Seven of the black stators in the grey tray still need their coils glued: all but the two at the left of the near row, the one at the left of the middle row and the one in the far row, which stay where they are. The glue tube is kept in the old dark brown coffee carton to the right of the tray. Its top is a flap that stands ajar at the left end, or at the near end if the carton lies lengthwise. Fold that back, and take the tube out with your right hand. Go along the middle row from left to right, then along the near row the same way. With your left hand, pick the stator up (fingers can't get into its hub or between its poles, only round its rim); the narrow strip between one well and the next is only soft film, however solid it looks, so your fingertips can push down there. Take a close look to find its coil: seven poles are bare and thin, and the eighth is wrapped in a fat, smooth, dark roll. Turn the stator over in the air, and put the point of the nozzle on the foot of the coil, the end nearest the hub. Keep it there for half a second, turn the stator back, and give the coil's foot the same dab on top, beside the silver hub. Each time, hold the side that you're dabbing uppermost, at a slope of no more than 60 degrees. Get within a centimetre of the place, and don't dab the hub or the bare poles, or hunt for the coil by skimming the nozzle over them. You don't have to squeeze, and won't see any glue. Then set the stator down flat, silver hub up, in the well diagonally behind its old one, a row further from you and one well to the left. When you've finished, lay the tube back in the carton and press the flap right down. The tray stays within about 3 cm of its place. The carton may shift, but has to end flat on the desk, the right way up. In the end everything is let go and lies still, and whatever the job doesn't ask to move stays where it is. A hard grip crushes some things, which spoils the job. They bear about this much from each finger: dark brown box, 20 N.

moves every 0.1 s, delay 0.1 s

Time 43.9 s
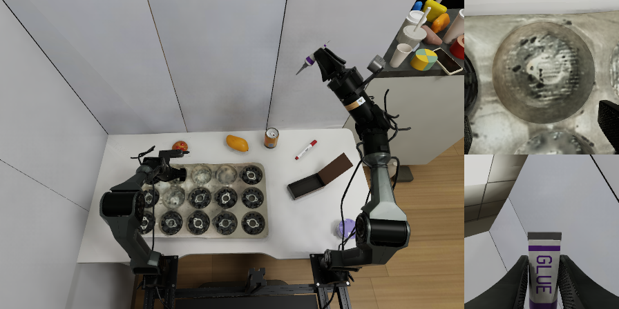C560 R553603382438451562542545578023 L433756369497597522600503501099

L534493481
L533493480
L532494478
L531494477
L530494476503500500500
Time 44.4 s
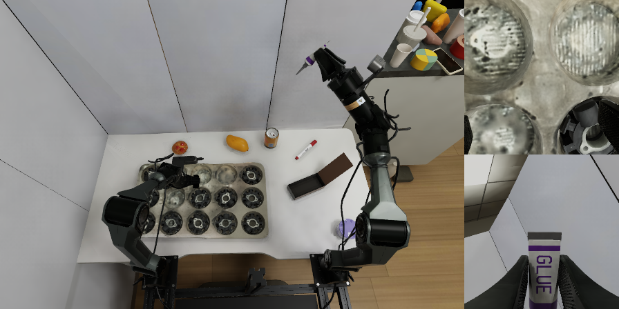C560 R553603382438451562542545578023 L447755360496598521600504501099

L528494477504500499500
L520494485504500499500
L517495488503501499500
L515495488503501500500
L515496488503501500500
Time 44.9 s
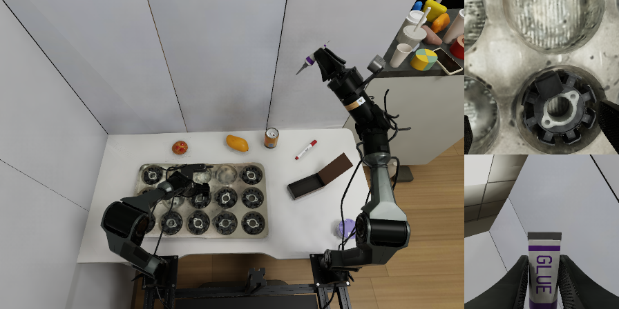C560 R553603382438451562542545578023 L456754352496597523600504501099

L513496489503501500500
L508496495503501500500
L506499498503501499500
L505502500503501499500
L505504500
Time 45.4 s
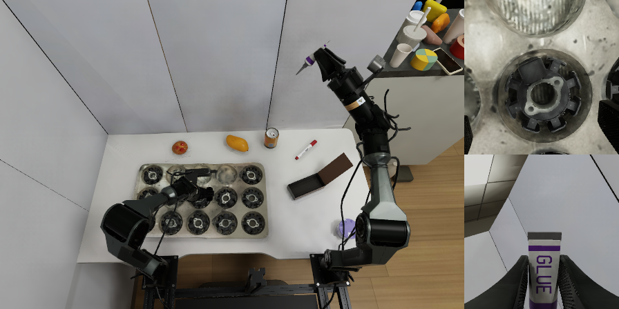C560 R553603382438451562542545578023 L459755349496597525600503501099

L505505500
L505506499
L505507499
L504505500
L503502500
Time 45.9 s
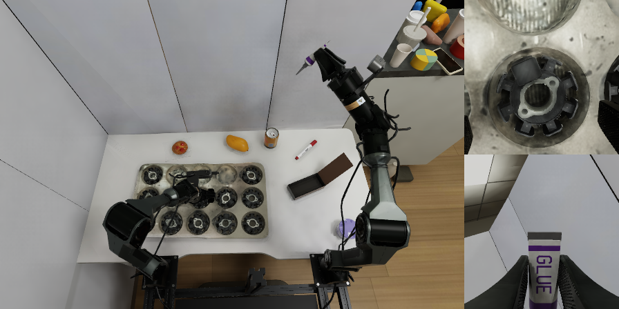C560 R553603382438451562542545578023 L460757348497597526600503502099

hold
hold
hold
L502508504
L502517507
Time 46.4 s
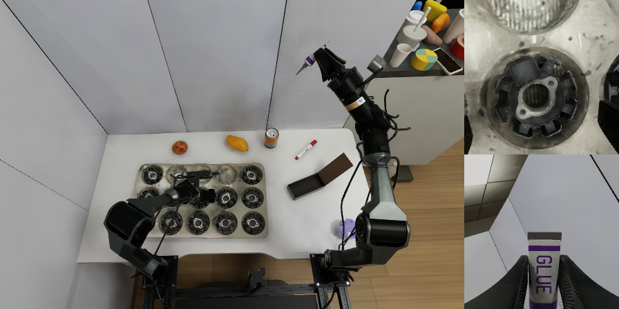C560 R553603382438451562542545578023 L461759349497596526600503501099

L501521508
L500520508
L499518507
L498517507
L498511505501500500470
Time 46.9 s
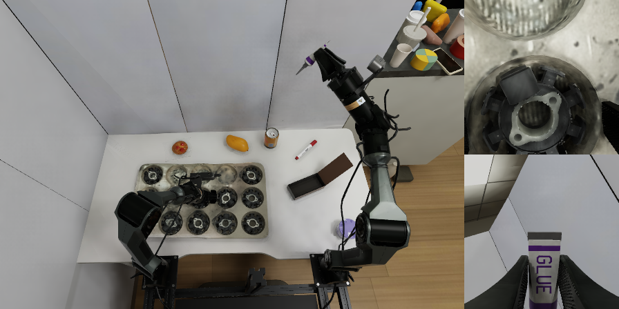C560 R553603382438451562542545578023 L461766351497596527600503500099

L498505503501500500470
L498501502500500500483
L498501501500499500487
L498501501500499500487
L498501501500499500487
L499482502501500499490
L501463504
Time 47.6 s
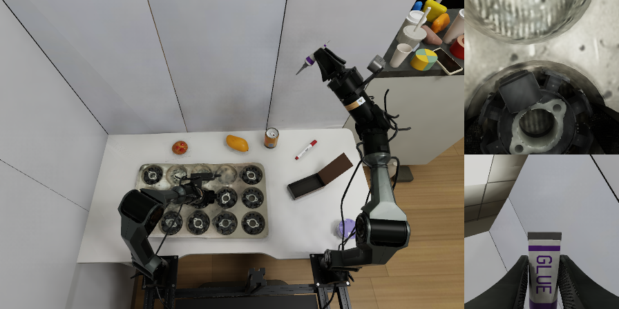C560 R553603382438451562542545578023 L461767351497596527600503499083

L507447507504506496490
L515438512507510492490
L521436516512514489490
L523436518514515487490
L522437518516515488490
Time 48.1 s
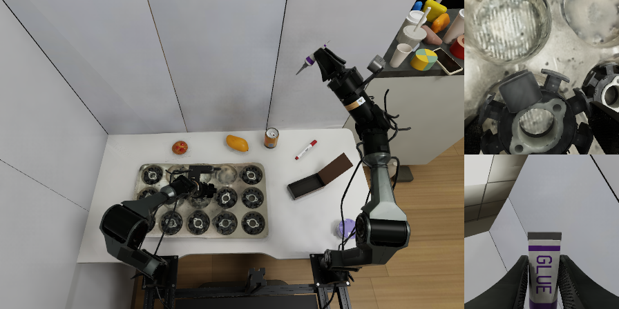C560 R553603382438451562542545578023 L466747355510593535599495487083

L521437518517515488490
L520436520520514490490
L521436522522514491490
L522435528524512492490
L523434533525511492490
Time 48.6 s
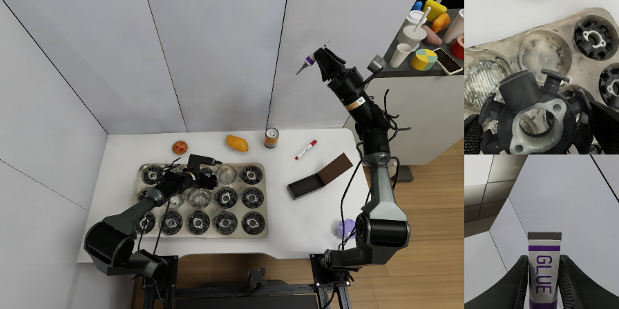C560 R553603382438451562542545578023 L473727361528583549593489466083

L524438538526508493490
L525441540526507494490
L528443542527505494490
L532444542527506495490
L535443541528506495490
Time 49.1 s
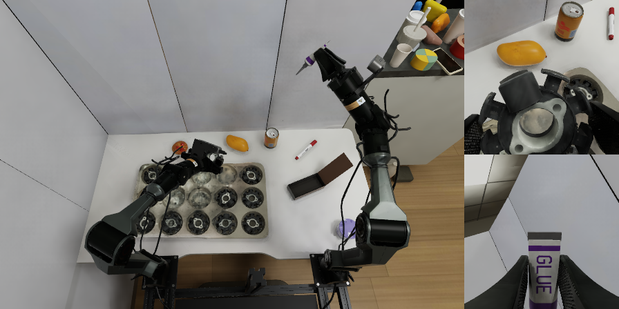C560 R553603382438451562542545578023 L482710376537564568589497454083

L535440540529506496490
L536437536529506495490
L536435533530505495490
L536433528530505494490
L536432525530505494490
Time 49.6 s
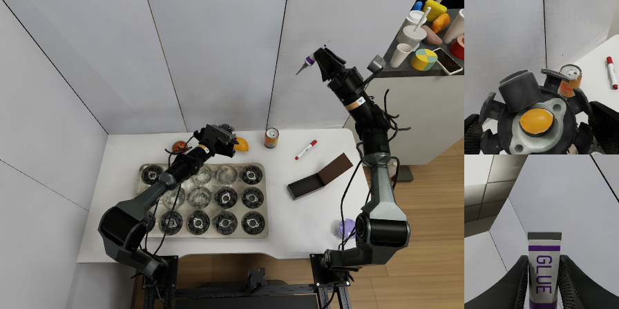C560 R553603382438451562542545578023 L495695390544539581585510449083

L535431520530505494490
L534430516531505493490
L534430511531505493490
L533429507531504492490
L532429502530504492490
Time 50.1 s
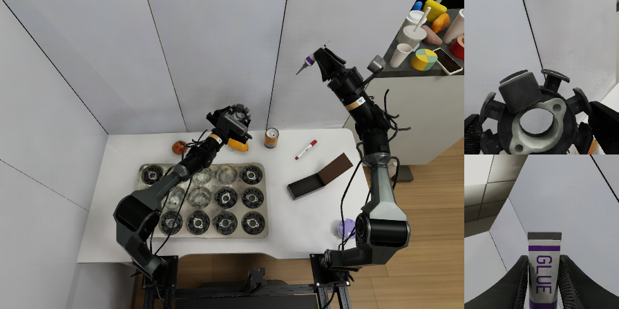C560 R553603382438451562542545578023 L509678399551509586582524449083

L531429499530504491490
L529430494530504491490
L527431490530504490490
L525433484530503490490
L524434481530503489490
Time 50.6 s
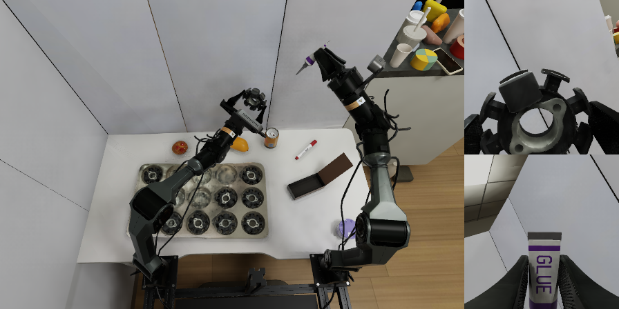C560 R553603382438451562542545578023 L521662400555478581582535454083

L522435476530503488490
L520437473529503488490
L517440469529503487490
L515442466528503487490
L512445462528502486490
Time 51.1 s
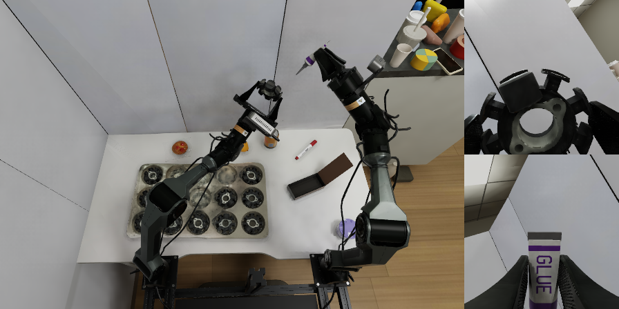C560 R553603382438451562542545578023 L532648394554448566584541464083

L510448459528502486490
L505456463523502488490
L500463470517501490490
L497468476513501492490
L496470479511501492490
